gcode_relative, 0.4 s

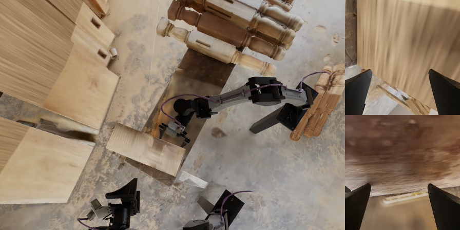R 350 205 75, -13 97 -21, 99 14 1, 87. L 348 413 207, 53 -66 -54, 34 -42 84, 87. Camera 271 290 1239, 12 -17 -98, -80 -60 0

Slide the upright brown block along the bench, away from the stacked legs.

T1 G91 G1 X-6.1 Y15.0 Z-0.7 A0.8 B0.0 C-0.1 S87.0
T2 G91 G1 X0.0 Y0.0 Z0.0 A0.0 B0.0 C0.0 S87.0
